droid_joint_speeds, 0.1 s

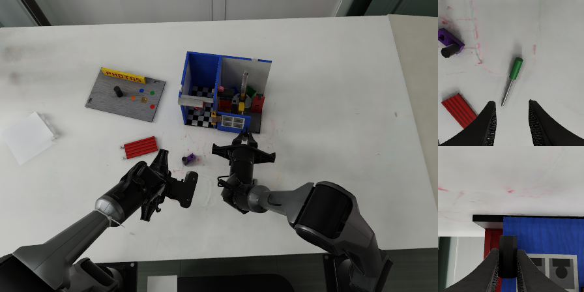R joints 58 122 -58 -91 53 -36, 362 -52 51, 85 -15 -50, 18 98 1, 16. L joints -39 79 -41 10 47 60, 220 172 104, 23 2 -97, -94 28 -21, 28. Camera 4 38 957, 35 -2 -94, -3 -100 1

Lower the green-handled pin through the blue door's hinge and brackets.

[0.00, 0.00, 0.00, 0.00, 0.00, 0.00, 1.00, -0.13, 0.38, -0.14, 0.09, 0.11, 0.32, 0.71]
